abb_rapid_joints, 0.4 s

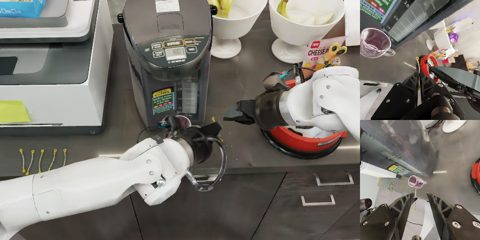R joints 38 -30 -42 -103 154 36 -16, 495 -136 175, 39 56 -73, 15 -82 -55, 27. L joints 14 -55 -5 -115 -147 -22 42, 468 -98 154, 63 -59 -51, 9 -59 80, 1. Camera 17 12 869, 57 -3 -82, -6 -100 0
T_ROB_R: MoveAbsJ [38.1,-30.1,-42.0,-103.1,154.3,36.0,-16.5], vmax, fine, tool0;
T_ROB_R: g_MoveTo 27.1;
T_ROB_L: MoveAbsJ [13.7,-54.6,-4.8,-115.2,-146.5,-22.3,42.4], vmax, fine, tool0;
T_ROB_L: g_MoveTo 1.5;

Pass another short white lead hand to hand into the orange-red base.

T_ROB_R: MoveAbsJ [35.7,-32.2,-42.0,-102.5,154.7,33.4,-15.4], vmax, fine, tool0;
T_ROB_R: g_MoveTo 27.9;
T_ROB_L: MoveAbsJ [14.1,-56.2,-4.9,-114.7,-146.0,-23.7,41.9], vmax, fine, tool0;
T_ROB_L: g_MoveTo 0.0;
